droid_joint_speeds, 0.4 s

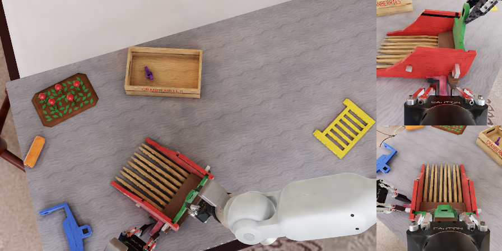R joints 60 47 -105 131 126 -19 35, 397 -54 207, 39 32 -86, 65 -76 1, 41. L joints -19 -25 87 -127 -75 14 -18, 359 55 99, 41 -58 -71, -77 -64 8, 25. Camera 164 15 1458, 32 -8 -95, -25 -97 0

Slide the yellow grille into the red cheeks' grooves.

[0.29, -0.26, -0.02, 0.13, 0.10, -0.28, -0.04, 0.58, 0.00, 0.00, 0.00, 0.00, 0.00, 0.00, 0.00, 0.75]
